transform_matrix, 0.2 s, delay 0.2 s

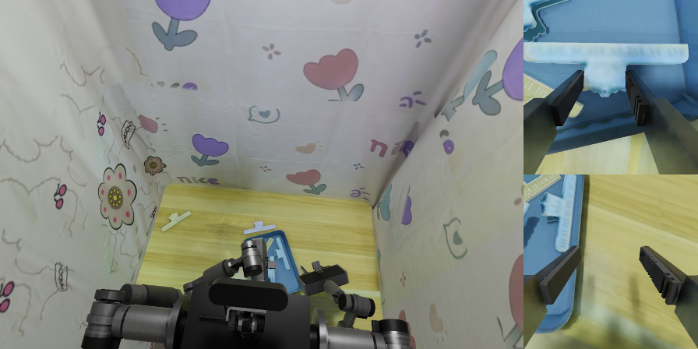R 300 -202 78, 57 23 -79, 38 -92 0, 52. L 266 -37 46, 2 -22 -98, -99 -13 1, 35. Camera -91 -27 1310, 54 4 -84, 10 -99 2
right matrix: 0.731 0.381 0.567 0.300 0.300 -0.925 0.235 -0.202 0.613 -0.002 -0.790 0.078; gripper: 0.052
left matrix: 0.131 -0.991 0.023 0.266 -0.967 -0.133 -0.216 -0.037 0.217 0.006 -0.976 0.046; gripper: 0.035

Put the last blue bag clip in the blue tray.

right matrix: 0.731 0.380 0.567 0.301 0.299 -0.925 0.235 -0.202 0.614 -0.002 -0.790 0.078; gripper: 0.051
left matrix: 0.129 -0.991 0.022 0.267 -0.967 -0.131 -0.217 -0.037 0.218 0.007 -0.976 0.027; gripper: 0.000
